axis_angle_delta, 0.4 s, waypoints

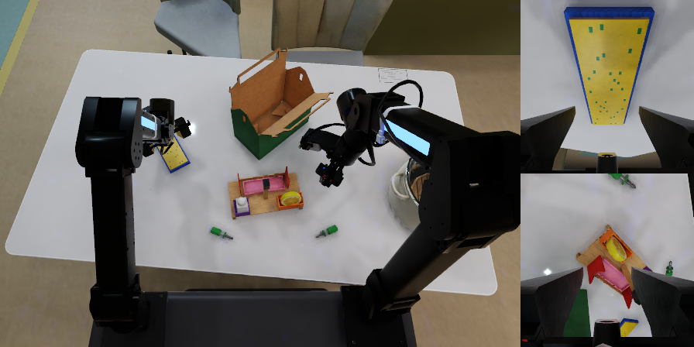R 298 -182 210, -8 22 -97, -80 57 19, 50. L 506 278 48, 43 24 -87, -49 87 0, 80. Camera -3 -4 912, 40 -2 -92, -4 -100 0

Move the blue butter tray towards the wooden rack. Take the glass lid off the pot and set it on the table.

right position: -0.3 -10.4 1.0; rotation: -0.07 0.03 -1.00 24.8; gripper: 6.1
left position: 0.0 0.0 0.0; rotation: 0.58 -0.29 0.76 0.1; gripper: 8.1
